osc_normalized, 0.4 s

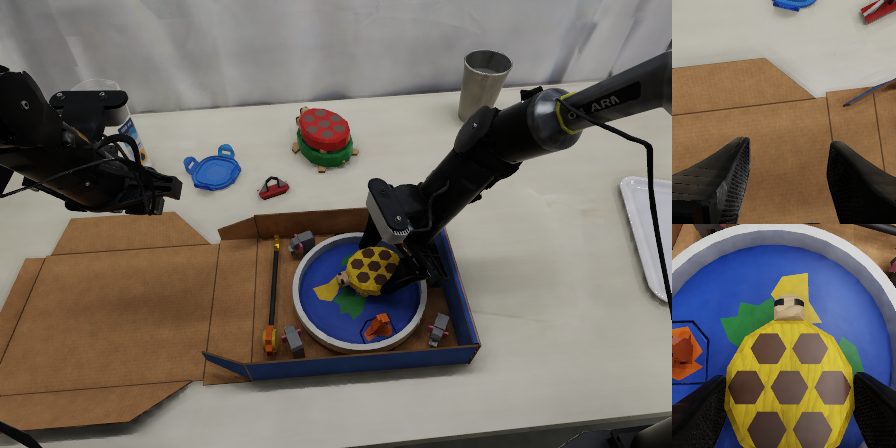R 271 -43 54, -13 53 -84, 97 25 1, 70. L 317 259 164, 40 -6 -92, -17 -99 -1, 44. Camera -49 37 548, 63 -4 -78, -9 -100 -2

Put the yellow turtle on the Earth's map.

[0.002, -0.002, 0.001, 0.000, 0.000, 0.000, -0.28, 0.000, 0.000, 0.000, 0.000, 0.000, 0.000, 0.11]
